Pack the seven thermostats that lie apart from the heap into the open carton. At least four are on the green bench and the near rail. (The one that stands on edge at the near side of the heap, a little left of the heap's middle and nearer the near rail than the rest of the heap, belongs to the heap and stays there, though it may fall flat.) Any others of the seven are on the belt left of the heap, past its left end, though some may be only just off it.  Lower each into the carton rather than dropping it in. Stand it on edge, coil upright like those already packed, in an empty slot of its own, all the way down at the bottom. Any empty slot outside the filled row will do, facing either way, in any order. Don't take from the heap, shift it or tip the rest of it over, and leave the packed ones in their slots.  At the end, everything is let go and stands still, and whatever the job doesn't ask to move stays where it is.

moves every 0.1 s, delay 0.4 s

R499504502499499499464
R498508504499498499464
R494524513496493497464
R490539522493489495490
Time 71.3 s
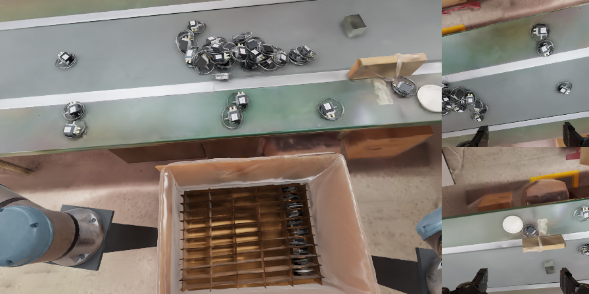C568 R661569314506587549401500511088 L382568349506587549401500512087

R484560534490483493476
R480577543487478491492
R476590550485474490500
R473598554484472489500
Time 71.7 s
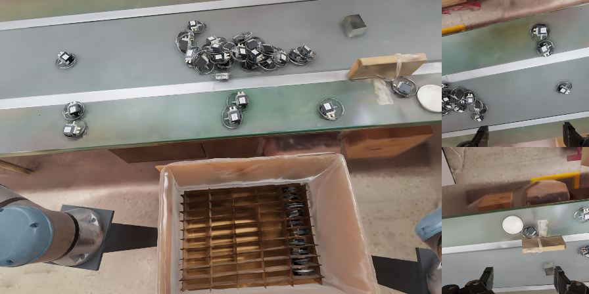C568 R661572315506588548400502509068 L382568349506587549401500512087

R471602556484470490500
R470605557483469490500
R470606558483468492500
R470607558483467492500
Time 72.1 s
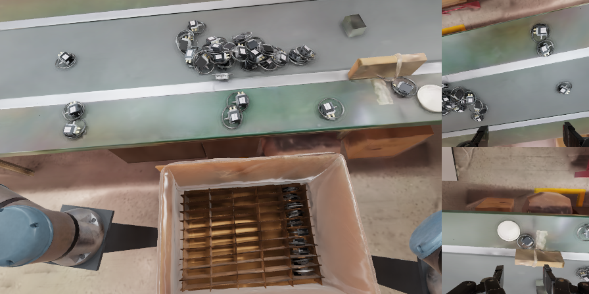C568 R656591326504592538401509488051 L382568349506587549401500512087

R470607558483466494500
R470606558483466495500
R471605558484466496500
R471604557484466497500
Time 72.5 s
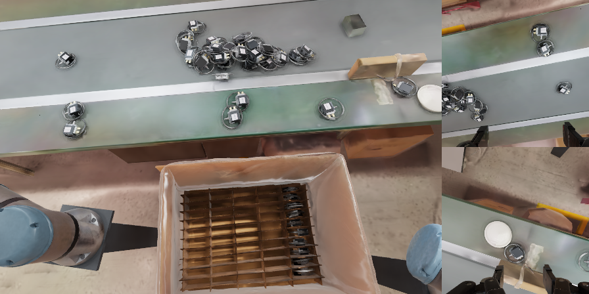C568 R651613339503596527407513465052 L382568349506587549401500512087

R474595552486469498500
R477586547487472499500
R482566536490479500500
R487549526493484500500
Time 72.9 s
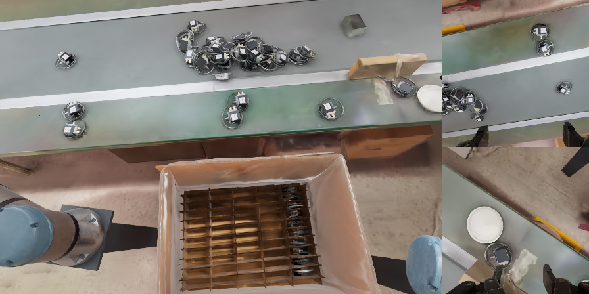C568 R644638353501599514421510439052 L382568349506587549401500512087

R492530517496490500500
R495517510498494500500
R498509506499497500500
R499504503
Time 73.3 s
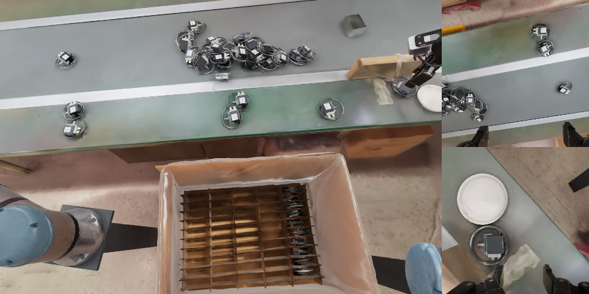C568 R638659364500600503438503422052 L382568349506587549401500512087

R500502502
hold
hold
hold
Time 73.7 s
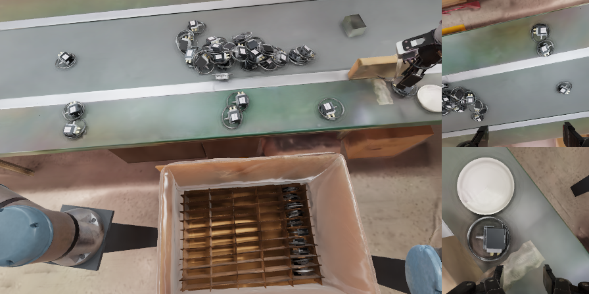C568 R637665367500600500443500418052 L382568349506587549401500512087

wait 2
R502501501
R504502502501501501500
R511508506502501502500
R519513510504502503500
R524521513505503504500
R528526514506503504500
R526530513505503504500
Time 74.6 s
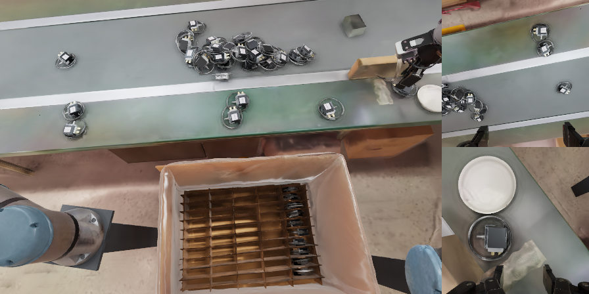C568 R637665368500600501443501418052 L382568349506587549401500512087

R523532511504502503500
R517531508503501502500
R512529505
R508523503
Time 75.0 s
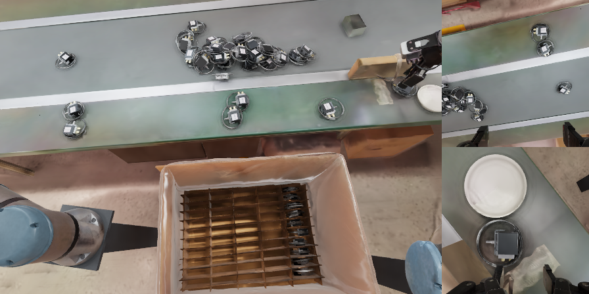C568 R642669371497600505442502419052 L382568349506587549401500512087

R505518501
R503512500
R501507499
R500504499
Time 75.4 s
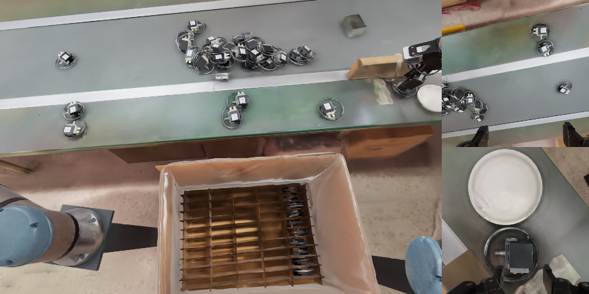C568 R647677373496600508441504420052 L382568349506587549401500512087

R500503499
R500502499
hold
hold
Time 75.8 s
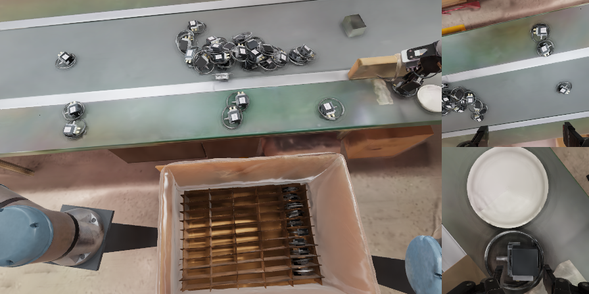C568 R648679374496600508441504420052 L382568349506587549401500512087

hold
hold
hold
R500500500
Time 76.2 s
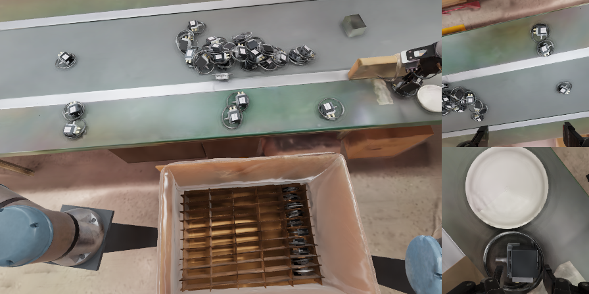C568 R648680374495600508441504420052 L382568349506587549401500512087

R500501500
R500502500
R500502500
R500502500
hold
R500501500500500501460
R500501500500500501460
R500500500500500501460
hold
R500499499500500500460
R499497498500500500461
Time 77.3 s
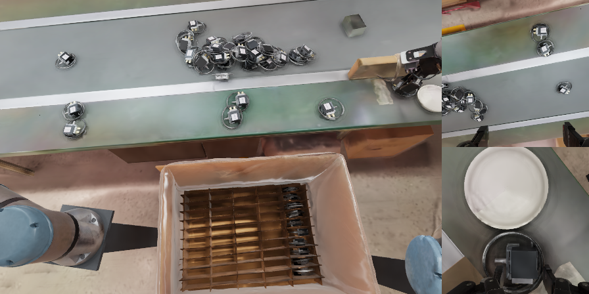C568 R648680373495600508441504420052 L382568349506587549401500512087

R499494498500500500462 L503501500500500499464
R500492498500500500462 L506503500499500499464
R500483496 L517508499498499496464
R501474493 L528513498497499494490
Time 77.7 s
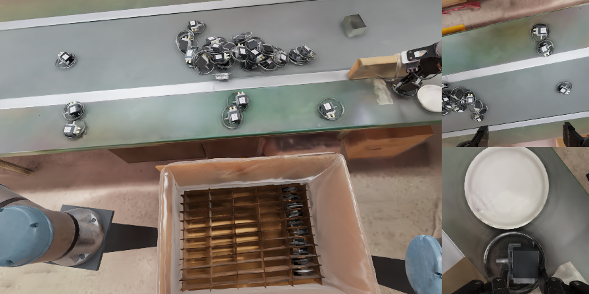C568 R648680373495600508441503420038 L382568349506587549401500512087

R500461486 L543520497495499491472
R499451479500501500490 L555526496493499489488
R489446473499505502490 L564530496492499487500
R479445468499509504490 L570533495491499485500
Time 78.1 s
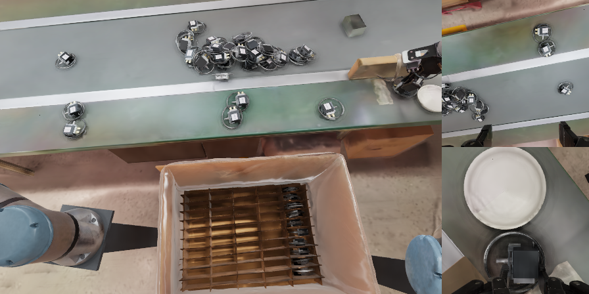C568 R648679373495600508441503420038 L384569348507587549401501512072

R459452469497516508490 L573534495490499485500
R441459472496523511490 L575535495490499484500
R423467476494529514490 L575535495490499485500
R410472479493533516490 L576535494490499485500
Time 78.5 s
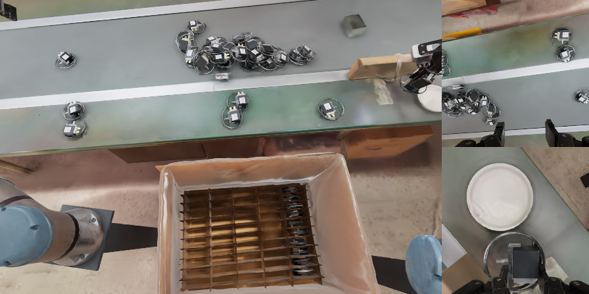C568 R647667367494600508439502421038 L398575348515589544401512510052

R403476480491535517490 L576535494490500485500
R398478481489537518490 L576535494490500485500
R396479482488537518490 L576535494490500485500
R396479482486537518490 L576535494490501485500
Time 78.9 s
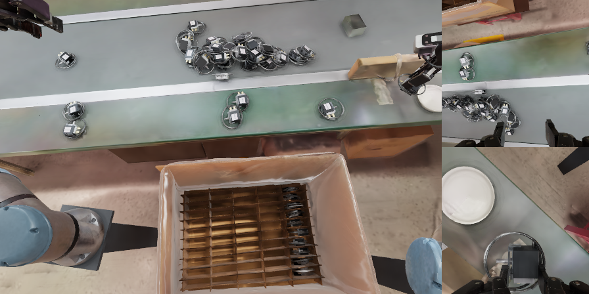C568 R632658361485599506425493435038 L416583346526589536404525508052

R395479482485537518490 L575535494490501485500
R395479482483536518490 L575535494490501485500
R395479482482536517490 L575535494490502485500
R395479482481535517490 L575535494490502485500
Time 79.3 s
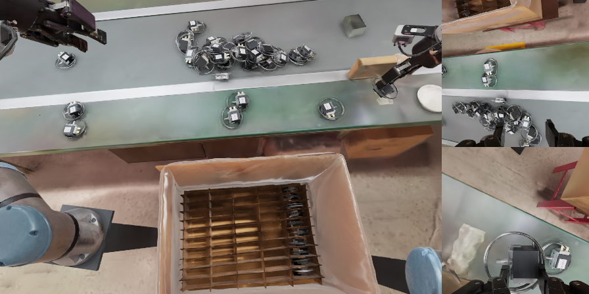C568 R611653358474596505412478458038 L432591345536588530407536506052

R395478483480534517490 L575534494490502485500
R395478484479534517490 L575534494490503485500
R396479483477533516490 L575534494490503485500
R396479483476532516490 L575535494490503485500
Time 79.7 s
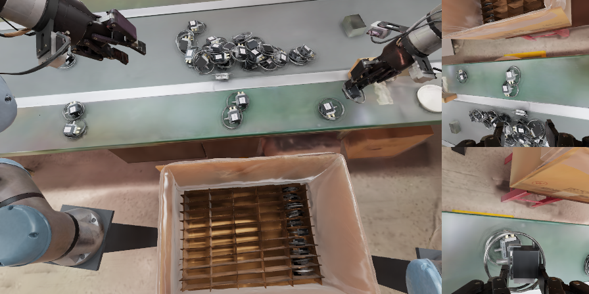C568 R585649353460592502409461490038 L450599344548585522412548503052

R396479483475531516490 L574535494490503486500
R395479483474530516490 L572535494491503487500
R398480484475528515490 L566535495492503489500
R401482484476526514490 L560535496494503491500
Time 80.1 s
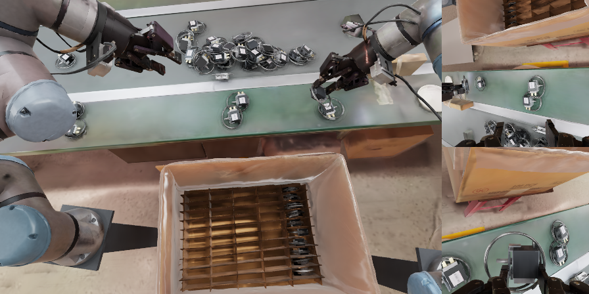C568 R560644350448585500417449524038 L469607343558580514419559500052

R414485487480520511490 L549532497496502493500
R426489489484515508490 L540528498497501496500
R446492492489510505490 L529521499498501497500
R462495495494506503490 L520515500
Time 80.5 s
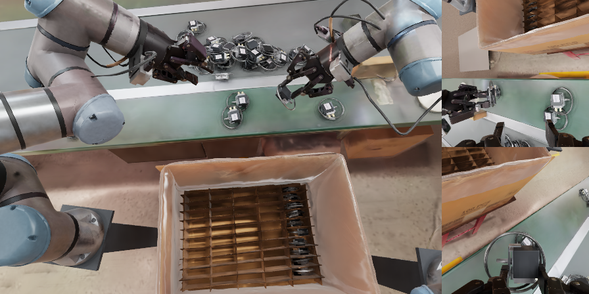C568 R535639346437577498434447554038 L486616341567574507426567497052

R477497497497503502490 L512509500
R487498498 L507505500
R493498499 L504502500
R496498500 L502501500
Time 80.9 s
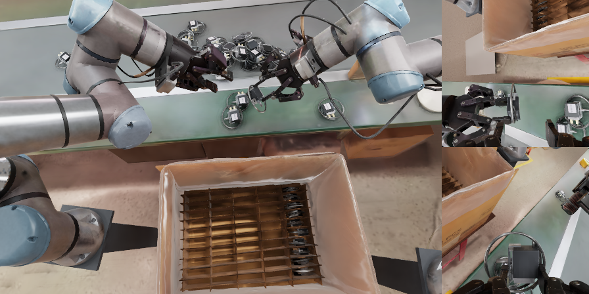C568 R517637344430572497447452570038 L496623341570571504429570496052

R498498500
R498498501
R499498501
hold
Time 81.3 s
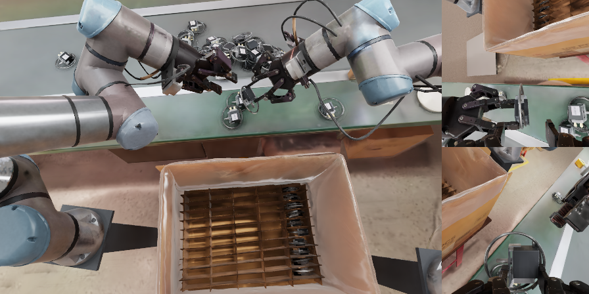C568 R513637343429571496449453572038 L498624341571571503429571496052

hold
hold
hold
hold
L502502500
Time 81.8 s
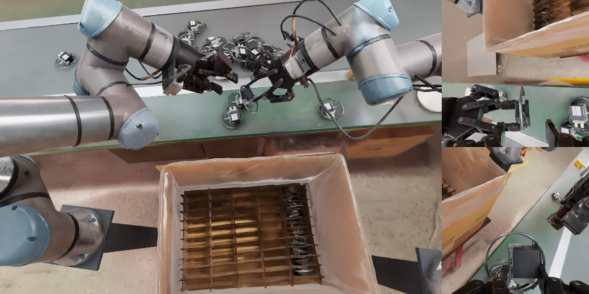C568 R512636343429571497449452572038 L499624341571570503430571496052

L504504500500499501500
L510510500499499503500
L516516500498498504500
L521520500498497505500
L524524499497497505500
L521521499497497505500
L517518500498498504500
L512512500498499503500
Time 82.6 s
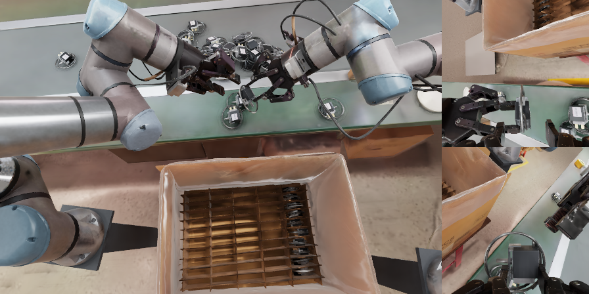C568 R512636343429571497449452572038 L501627341569572503428569495052

L507508500
L504505500499500501460
L502503500500500500460
L501502500500500500460
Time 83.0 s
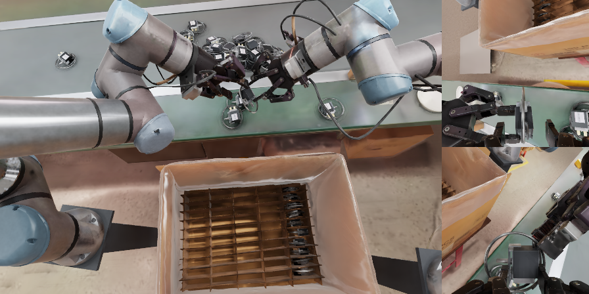C568 R512636343429571497449452572038 L506631341567574503426567492052

hold
L500501500500500500460
L500500500500500500472
L500500500500500500476
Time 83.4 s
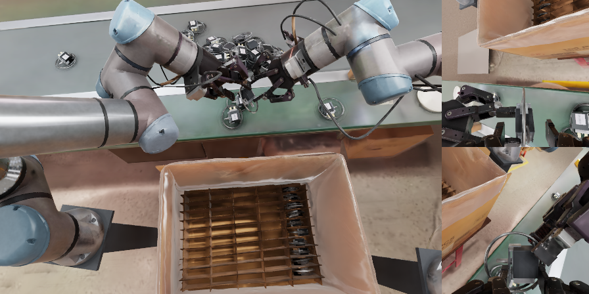C568 R512636343429571497449452572038 L507632341566575503425566491048

L500500500500500500476
R500500500500500500514 L500500500500500500476
R500500500500500500514
R500500500500500500514
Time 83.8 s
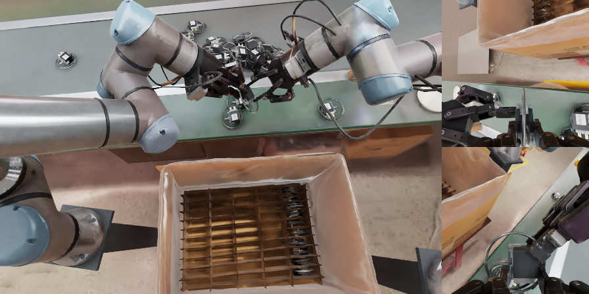C568 R512636343429571497449452572038 L507632341566575503425566491023

R500500500500500500514
R502498500500500500513 L498498500
R504496500 L496495500
R512490500499501499500 L493487495502501501490
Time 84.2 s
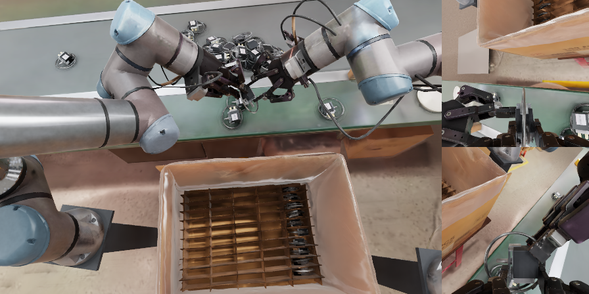C568 R512636343429571497449452572038 L507633341566575503425566491023

R520485500497502499500 L490480490503503502490
R530485501492508496500 L496472475507509506490
R539488501488513493500 L504466460511515509490
R544499501481523487500 L519464441516523514490
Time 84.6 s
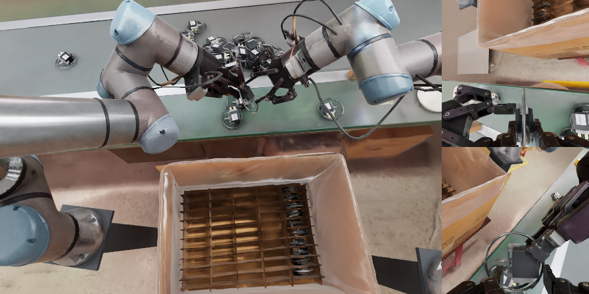C568 R513635343429571497449452572052 L507632340566575503425566491023

R548510501475530483500 L532463427520529517490
R549520501471538480500 L540469414522534519490
R550527501469543478500 L545474406523538521490
R550532501469547477500 L545485400522541521490
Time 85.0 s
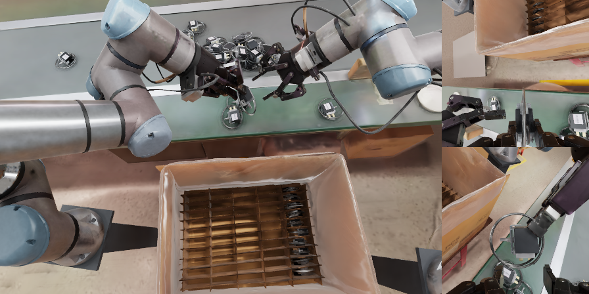C568 R519632343431572497452458577052 L506627335563578503422563499023

R550534500471550477500 L545494396521542522490
R551535500473552477500 L543502394519544522490
R551535500475553477500 L542509393517544522490
R551535500478555477500 L538522400514545522490
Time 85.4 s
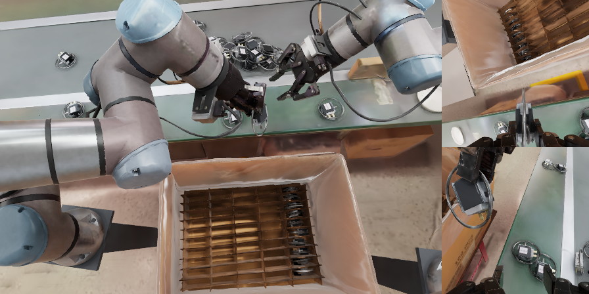C568 R530636344442582498472483595052 L515620316550586502418548531023

R550534501480556477500 L534532406513546522490
R550535501483557477500 L525552423510547522490
R550536500485557477500 L518569436508547522490
R550536500488557478500 L511587453506545520490
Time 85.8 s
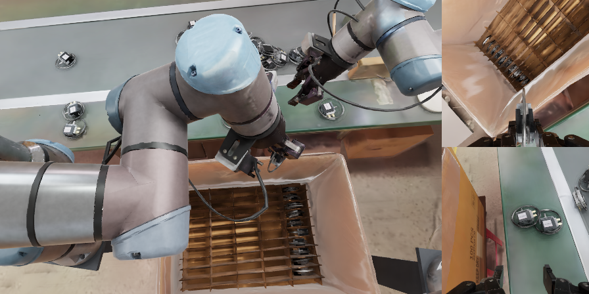C568 R542644344458591498514508599052 L526620291534594501428525565023

R549535500490557478500 L506599465504542519490
R545532500493553480500 L502608476502534515490
R540529500496548482500 L501613483501526512490
R531522500498537486500 L500613490500517508490
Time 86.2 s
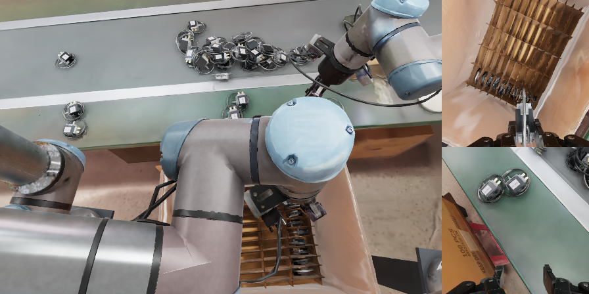C568 R554652344476597500559515579052 L532631271516599500456507589023

R523517499499527490500 L499612494500510505490
R514511499499516493500 L498604497500506502490
R508507499499509496500 L498595499500503501490
R504505499499505498500 L498579499
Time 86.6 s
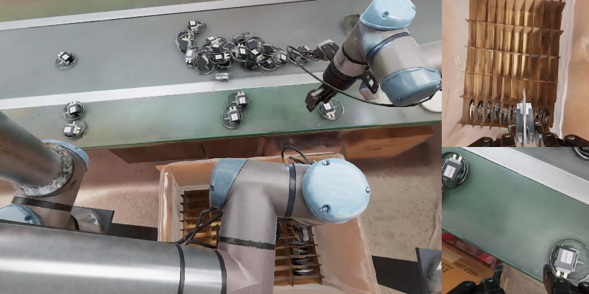C568 R565659345493600500589507544052 L534656264503600500484500599023

R502504499 L498565500
R501503499 L498546500
R501502500 L499532500
L499520500
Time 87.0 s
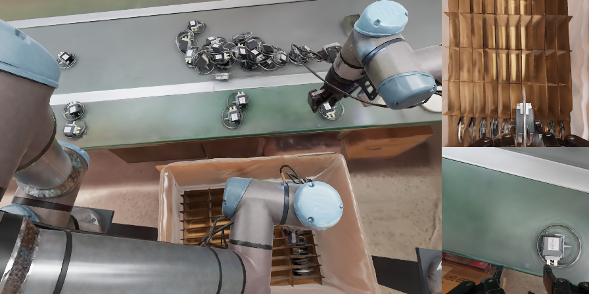C568 R570662345499600500596501528052 L533684263500600500491500600023

L499511500
L500506500
L500503500
hold
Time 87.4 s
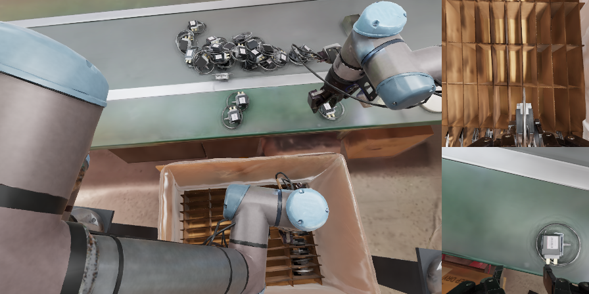C568 R570663344500600500596500526052 L533694263500600500491500600023

hold
hold
hold
hold
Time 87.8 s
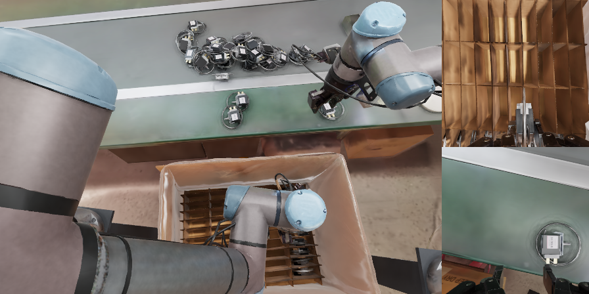C568 R570663344500600499597500526052 L533696263500600500491500600023

R502501501 L503500497
R505503502 L506500495500499500490
R505503502 L506499494
R507504503 L505503495
R508506503 L504506495
R509507503 L503510497
R509507504 L502512498
R508506503 L501510499
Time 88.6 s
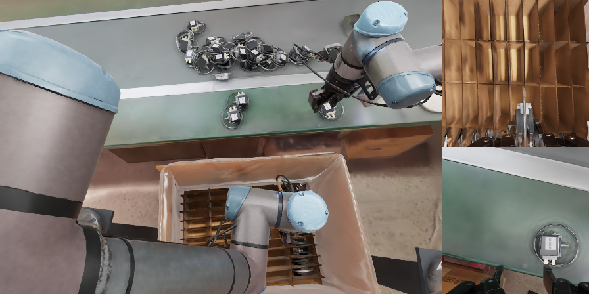C568 R571663345500600500596500526052 L534696262500600500491500600023

R508506503 L501512499
R508506503 L500513499
R507506502 L500511500
R507506502 L500510499
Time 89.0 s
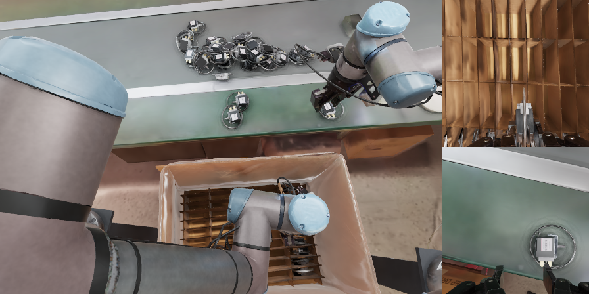C568 R573664346500600500596500526052 L535698261500600500490500600023

R508506503 L500509498
R509507503500501500500 L500509498
R510507504 L500509497
R510509503 L500509498
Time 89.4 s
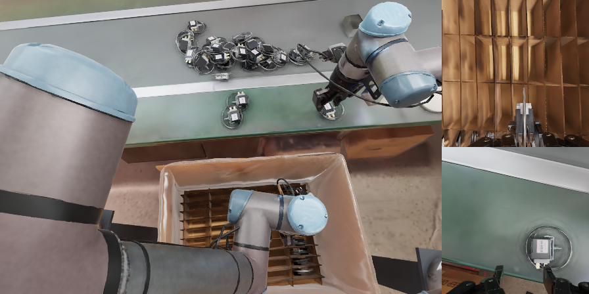C568 R575665347500600500596500526052 L535701261500600500490500600023

R509510503 L501508498
R509511503 L501509499
R508511503 L501509499
R508511503 L500511500
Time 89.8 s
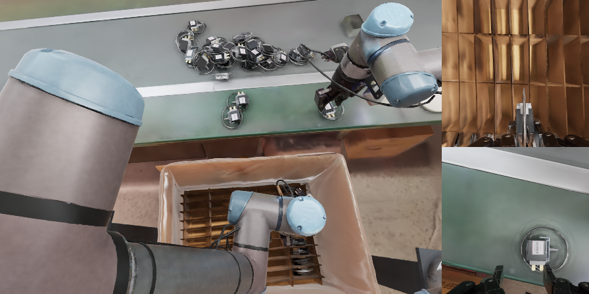C568 R577667348500600500597500526052 L535703260500600500490500600023

R508511503 L500513500
R508512503 L500514500
R508512502 L500515500
R507512502 L500516500
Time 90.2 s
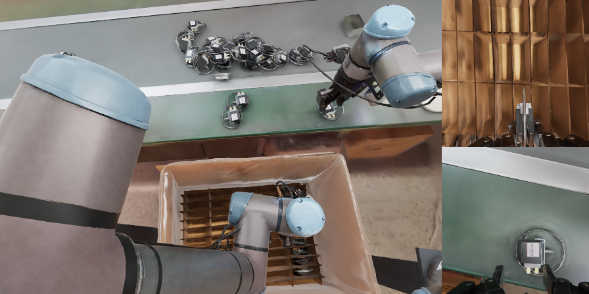C568 R579669349500600500597500526052 L535706260500600500490500600023

R506513502 L500516500
R505513501 L500516500
R504514501 L500516500
R503514500 L500516500
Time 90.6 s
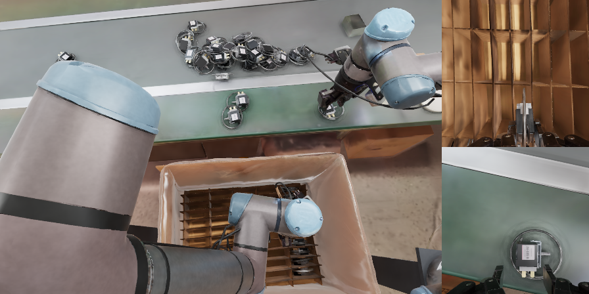C568 R581671350500600500597500526052 L535709260500600500490500600023

R503514500 L500516500
R503515500 L500516500
R503515500 L500516500
R502512500 L500512500
